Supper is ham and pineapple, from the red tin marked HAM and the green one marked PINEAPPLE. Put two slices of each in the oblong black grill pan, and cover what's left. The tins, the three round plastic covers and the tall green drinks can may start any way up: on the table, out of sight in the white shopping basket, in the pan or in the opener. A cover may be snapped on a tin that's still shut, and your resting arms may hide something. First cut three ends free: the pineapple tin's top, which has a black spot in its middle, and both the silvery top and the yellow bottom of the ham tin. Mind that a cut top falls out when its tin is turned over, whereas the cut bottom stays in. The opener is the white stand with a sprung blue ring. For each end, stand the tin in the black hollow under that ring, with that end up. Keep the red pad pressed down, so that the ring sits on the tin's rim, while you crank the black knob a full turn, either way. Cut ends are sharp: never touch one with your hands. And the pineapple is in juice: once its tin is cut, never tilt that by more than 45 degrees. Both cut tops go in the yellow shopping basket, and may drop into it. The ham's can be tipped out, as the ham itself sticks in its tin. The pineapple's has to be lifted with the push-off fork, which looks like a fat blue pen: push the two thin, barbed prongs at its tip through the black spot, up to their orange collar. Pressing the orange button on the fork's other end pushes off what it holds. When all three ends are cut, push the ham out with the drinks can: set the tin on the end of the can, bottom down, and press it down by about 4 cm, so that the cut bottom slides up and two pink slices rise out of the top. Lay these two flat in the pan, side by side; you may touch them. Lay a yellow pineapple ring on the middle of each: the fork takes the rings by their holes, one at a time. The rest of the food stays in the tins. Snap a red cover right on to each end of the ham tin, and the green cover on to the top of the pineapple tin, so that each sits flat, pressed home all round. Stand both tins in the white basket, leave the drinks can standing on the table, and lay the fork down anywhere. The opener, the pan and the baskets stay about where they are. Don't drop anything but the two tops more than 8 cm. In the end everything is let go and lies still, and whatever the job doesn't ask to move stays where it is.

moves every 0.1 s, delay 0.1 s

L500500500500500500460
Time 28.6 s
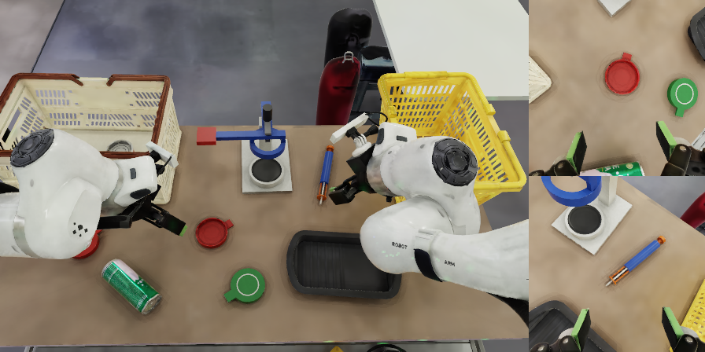C556 R550684373480585548577484561088e601575251 L454688348536592515581477447088e386577243

L500500500500500500460
R502498497 L500500500500500500460
R503495494 L500500500500500500460
R507489487 L500500500500500500460
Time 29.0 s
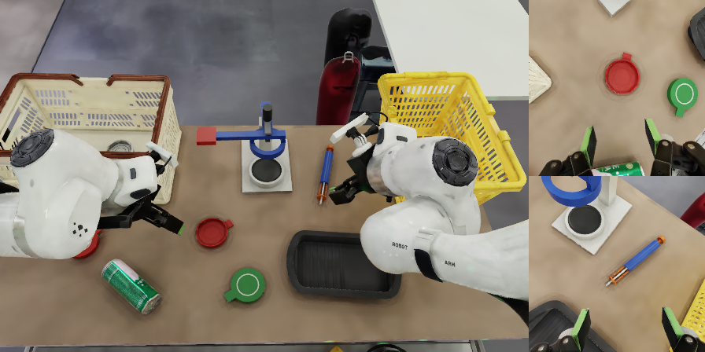C556 R551683373480585548577484561088e602575250 L454688348536592515581477447061e386577243

R510485481 L500500500500500500460
R513481475 L500500500500500500460
R514480472 L500500500500500500464
R516482472 L500500500500500500473
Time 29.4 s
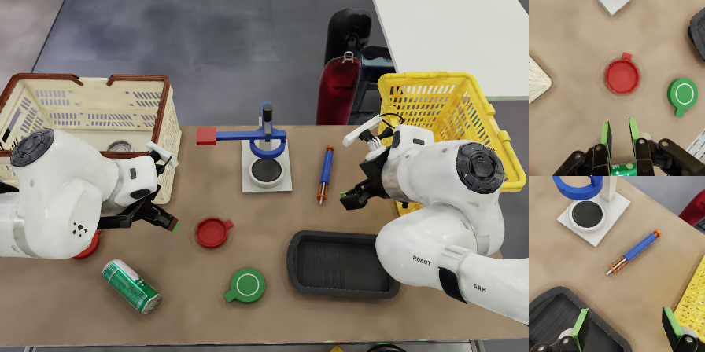C556 R555677366480585548577483561088e607577237 L454688348536592515581477447022e386577243

R516485473500501500500 L500500500500500500483
R519501475501503499500 L500495502500500500493
R522515476502505498500 L500491504
R524535481504507496500 L499480507
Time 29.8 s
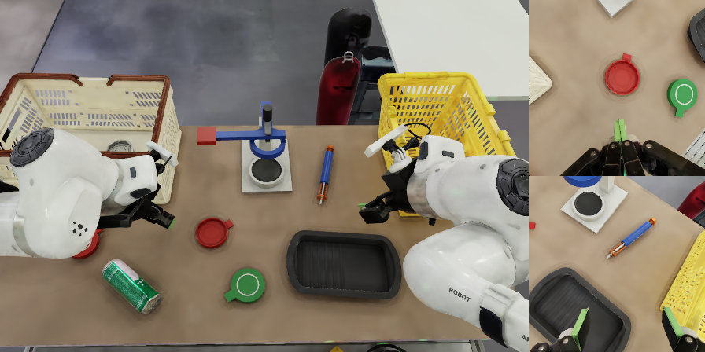C556 R563674355482585549579483559088e612583222 L454687348536592515581477447000e386577242

R522542489500508494500 L498472510
R513528496498505495500 L499480506
R503506502501501499500 L499495501
R499496498506499502500 L500504498
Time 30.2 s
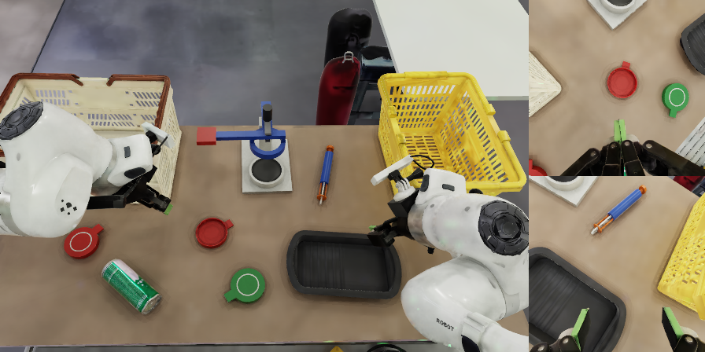C556 R570686351491586551582477552088e605582220 L454679351536592515581477447000e385578240

R505516496506501501500e433509492 L500489505
R510532500507503500500e436495522 L500475510
R509540510508504499500e445483557 L499476508
R509548518506505498500e466474593 L498487504
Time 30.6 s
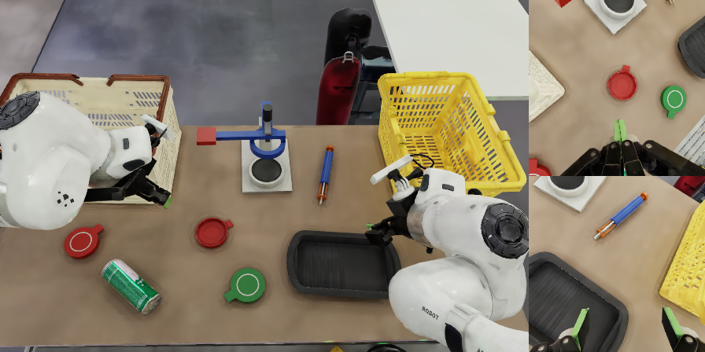C556 R569687352489584553582478552088e601582223 L454674353536592515581477447000e385578240

R508546522504504497500e485475606 L499498501
R505536523502503497500e499484597
R496512518e506496552
R496503509
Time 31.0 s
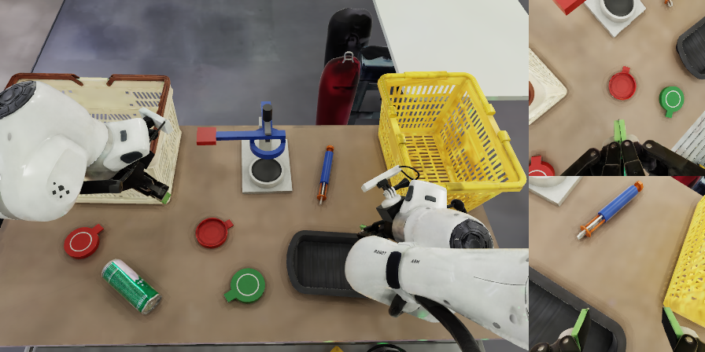C556 R570702360493582556584474548088e594575252 L454672354536592515581477447000e385578240

hold
hold
hold
hold
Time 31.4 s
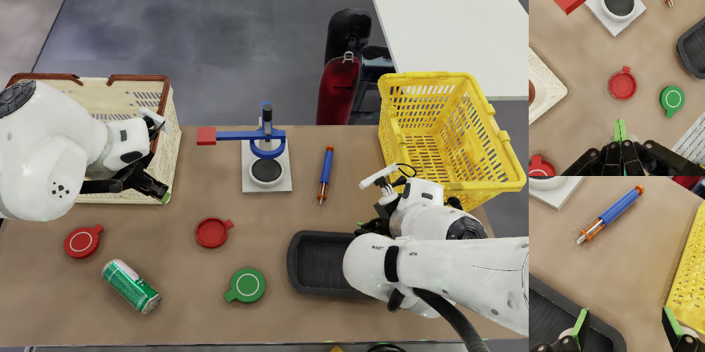C556 R569702361492582557584475548088e595575256 L454672354536592515581477447000e385578240

R496499500 L496496504500501501540
R492498500 L491492507500502501540
R482496500 L480482515499504503540
R476496499 L472476520498505504540
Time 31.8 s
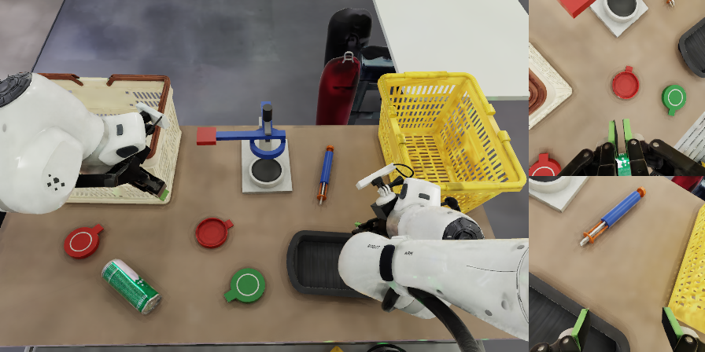C556 R567701361493582557584474548088e593575256 L451669356535593514581478445017e385578240

R466498497499498500500 L463469528498506506540
R461500496499496501500 L460467531498508507540
R460504494499493502500 L457471534498508507540
R462506492499491502500 L456475535497509507539
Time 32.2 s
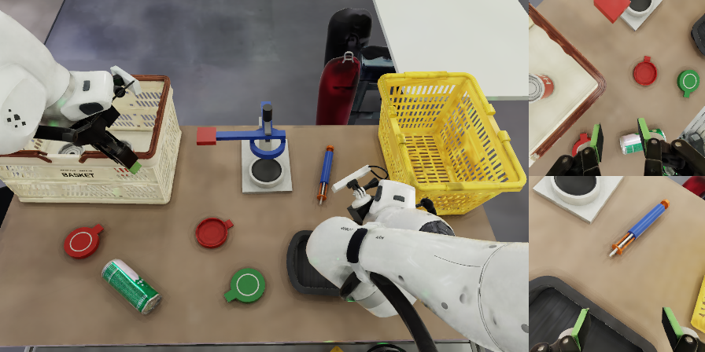C556 R552701359489582556582476552088e587576256 L434657367527596509577484438053e387577246

R466510489499489502500 L454485537498509508530
R467511489499489503500 L453490538498509508521
R467512490499489504500 L453499538499509508512
R463512489498487504500 L452505537499508507500
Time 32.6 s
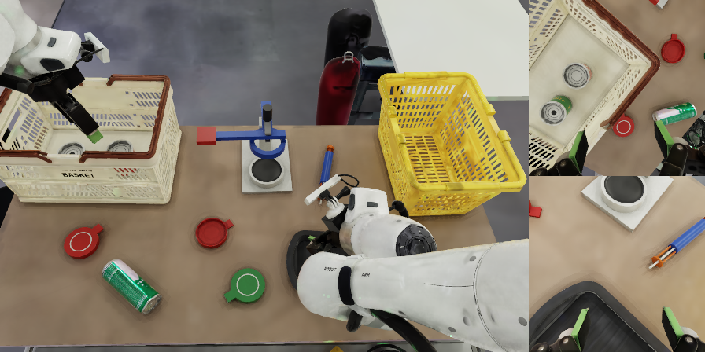C556 R538704354479583552574479564088e589576260 L413651382517599503570490429086e392577260

R462502491497488505500 L454515536499508507500
R467492494497491506500 L456522536499508507500
R487470504497500506500 L461529533500507507500
R504454512497507506500 L466531530501506506500
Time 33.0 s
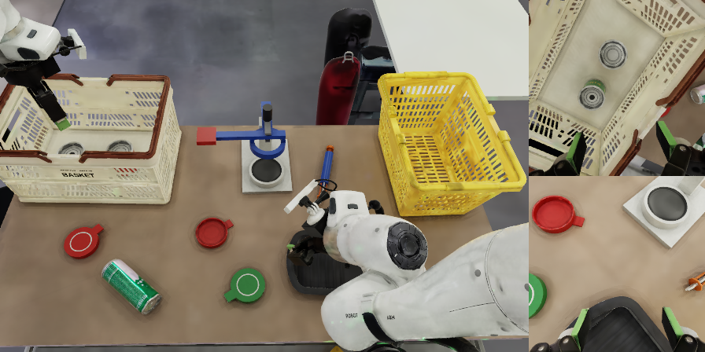C556 R525703351467582546567486573088e593576262 L392659396506600500563496422088e396579276

R513441515497511505500 L476535520500505504500
R516441515498512505500 L483538515500504502500
R515447515498514504500 L495543508
R511453513497516504500 L500545503
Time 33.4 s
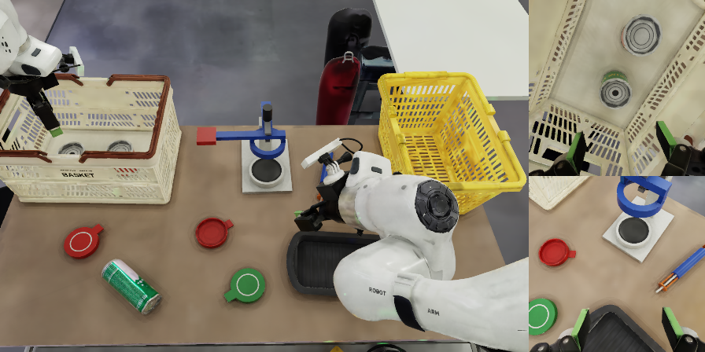C556 R530680358467581549579495561088e602576244 L382674403499600499558499419088e398584286

R502472507495521501500 L502539500
R496487503494525498500 L502532502
R488505497492526497500 L502520501
R487511495492526497500 L502513501
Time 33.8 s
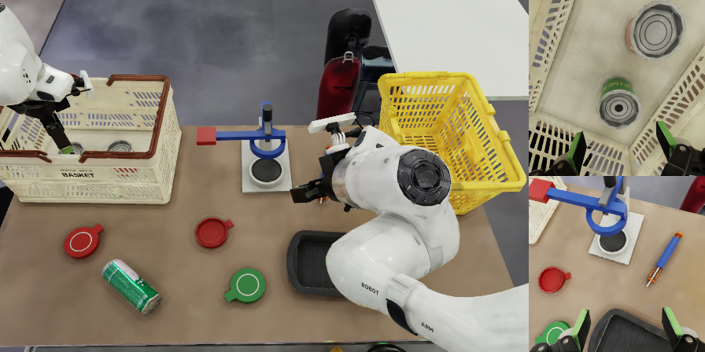C556 R530670361482584551594501533088e594578233 L382690403499600499558500418088e400586291

R490511496494518498500 L502504501
R493507498497511498500 L502501501
R498503500498505500500 L502500501
L502500501
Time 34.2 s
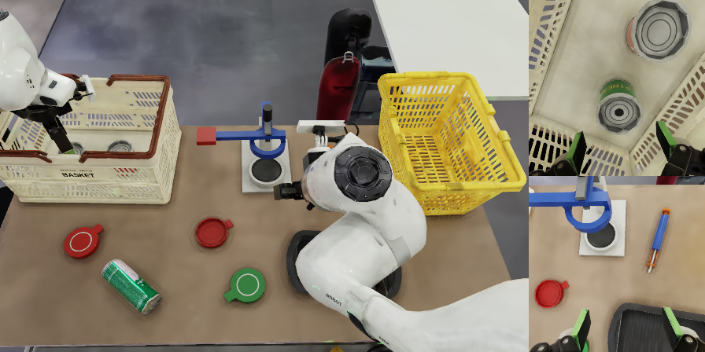C556 R526673359495588547599500510088e585580232 L382692403500600499558500418088e400586291

hold
hold
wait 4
L500504499
L500509499
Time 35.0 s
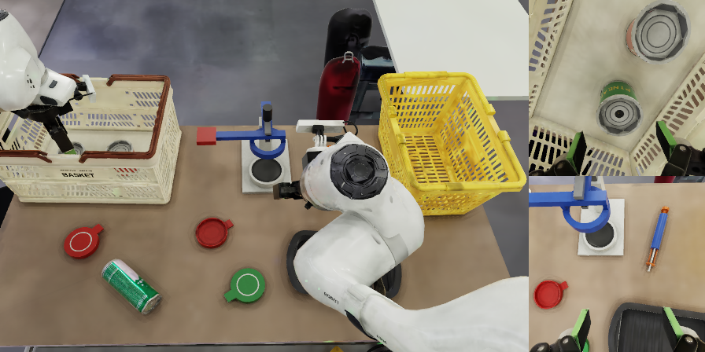C556 R526674359496588547600500510088e584580232 L382692403500600500558500418088e400586292

L500519500
L500525501
L500528501
L499526501
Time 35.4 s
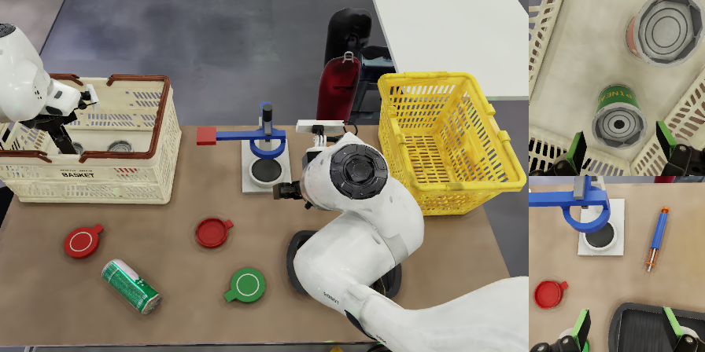C556 R526674359496588547600500510088e584580232 L382700403500600500558499418088e401588294

L499518501
L500511501
L501503501
hold
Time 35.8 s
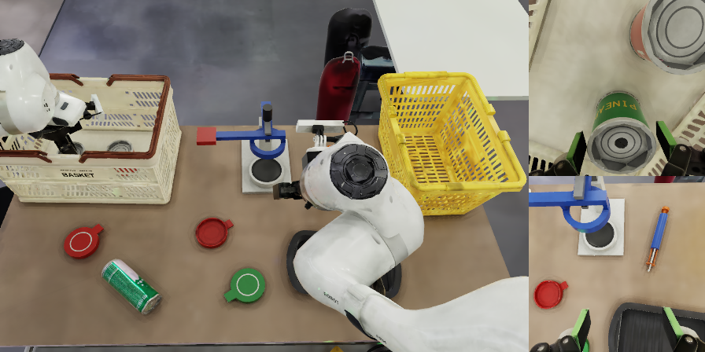C556 R526674359496588547600500510088e584580232 L382706403500600500558500418088e401589297

hold
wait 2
L500500500500500500460
L500500500500500500460
L500500500500500500460
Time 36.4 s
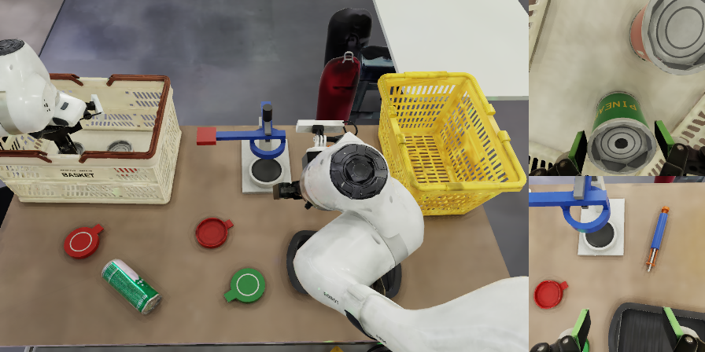C556 R526674359496588547600500510088e584580232 L382707403500600500558500418080e401589297

L500500500500500500460
L500497500500500500460
L500493500500500500460
L500482500500500500460
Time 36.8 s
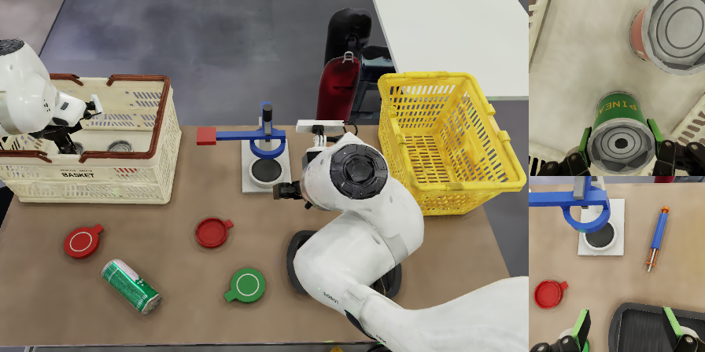C556 R526674359496588547600500510088e584580232 L382706403500600500558500418070e401589296

L499473499
L499461498
L499455498
L500447499
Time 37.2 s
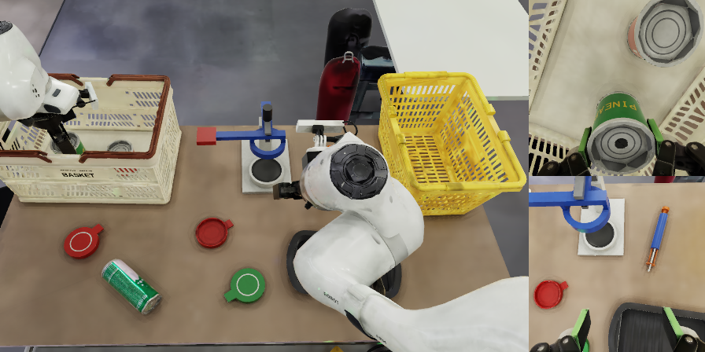C556 R526674359496588547600500510088e584580232 L382695404501600500557500418070e400587292

L499443499
L499441498
L499441498
L500442497
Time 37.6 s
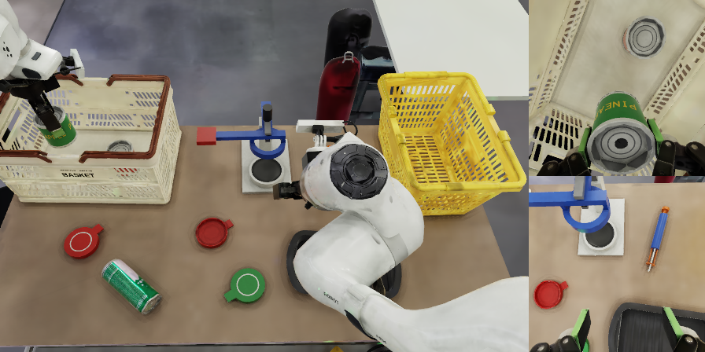C556 R526674359496588547600500510088e584580232 L383671404501600500557500418070e398583286

L501442497
L510451488
L518459480499500501490
L531476466500502501490
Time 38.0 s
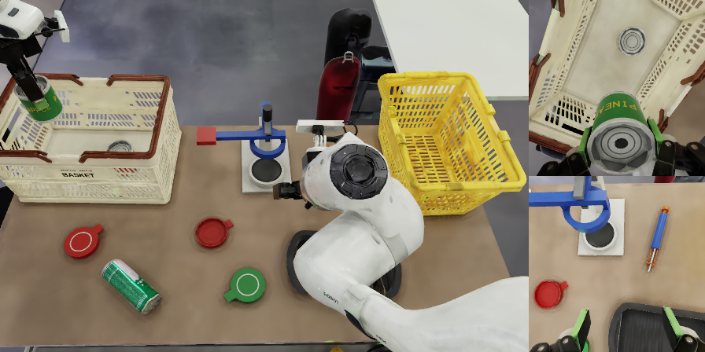C556 R526674359496588547600500510088e584580232 L386649401501600500557499418070e397581281

L538487459
L544498452500502501490
L545501453500503501490
L546503453501502501490
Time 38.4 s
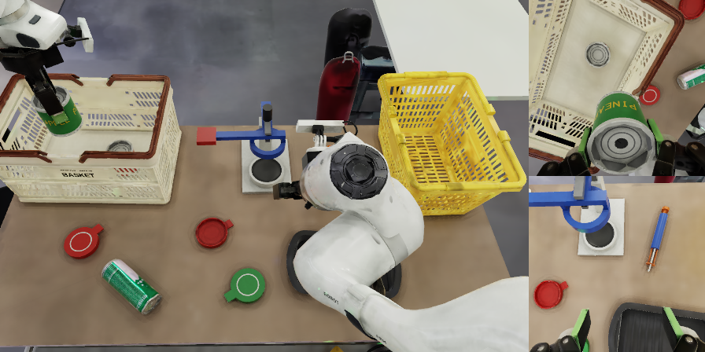C556 R526674359496588547600500510088e584580232 L404644385501600499554499416070e394577266

L546503453501502501490
L542506454501502501490
L540509458501502500490
L531524468
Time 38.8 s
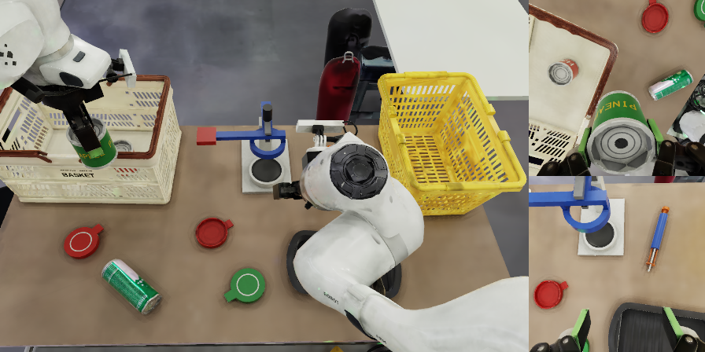C556 R526674359496588547600500510088e584580232 L424646366500600499550499413070e390576252

L523536475501501500490
L512554486
L508561492
L505566495
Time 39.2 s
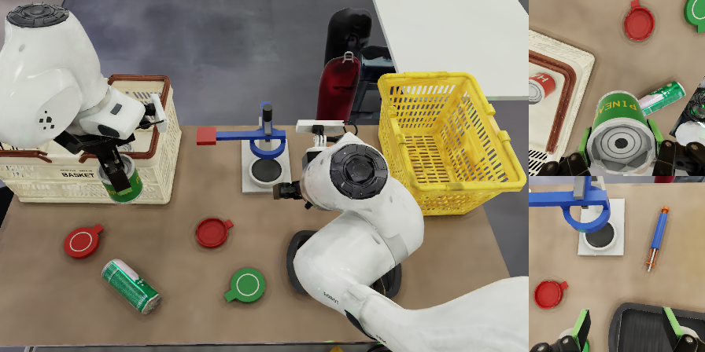C556 R526674359496588547600500510088e584580232 L434664357500600500548499412070e389576248

L505566496
L505562497
L505559497
L504548498
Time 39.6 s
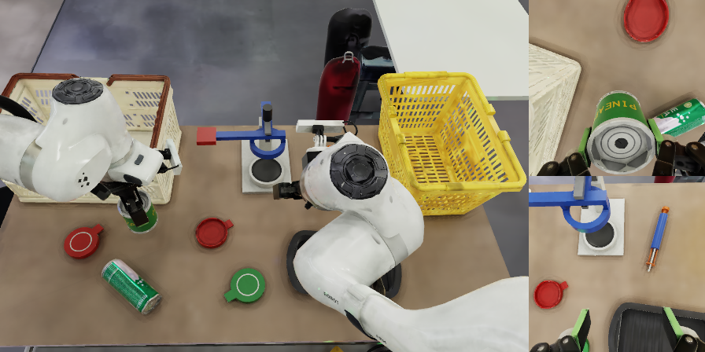C556 R526674359496588547600500510088e584580232 L435691355500600500548500413070e393576255

L503540499
L502524500
L501515500
L500506500
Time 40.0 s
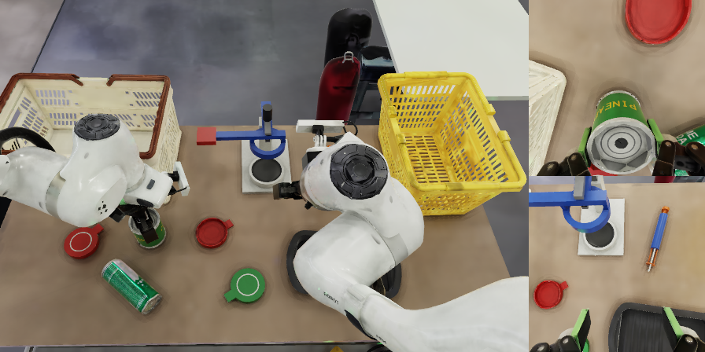C556 R526674359496588547600500510088e584580232 L436707355500600500549500413070e398577263

L500504500
L500502500
hold
hold
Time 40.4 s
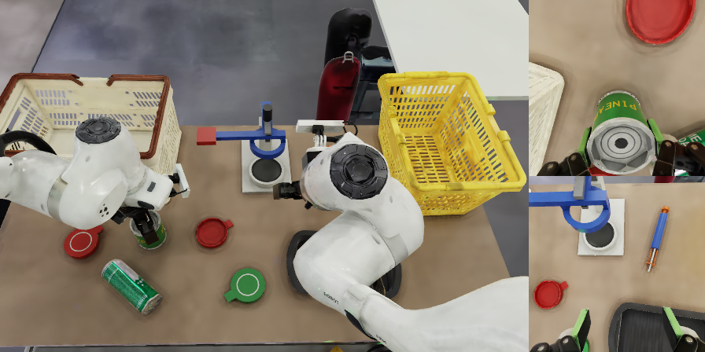C556 R526674359496588547600500510088e584580232 L436708355500600500549500413070e398577264

hold
L500501500500501500518
L500500500500501500518
L500500500500500500518
L500500500500500500512
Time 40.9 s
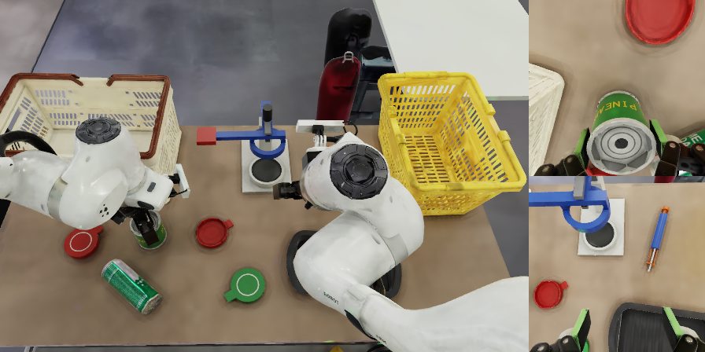C556 R526674359496588547600500510088e584580232 L436708355500600500548500412080e398577264

R494503499499499500500 L500495500
R488506498497498499500 L500491500
R473512496493495499500 L499479499
R463515495491494499500 L499471499
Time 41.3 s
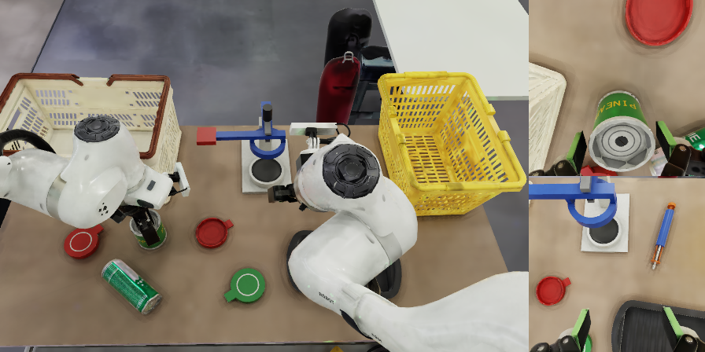C556 R522676358495590543599499512088e584579236 L437706355501600501548500412088e397577262

R450520493490492499500 L497459500
R446523493490491498500 L495453500500501499500
R444523492495491499500 L492444501501502497500
R448522495500492500500 L489439501502503495500
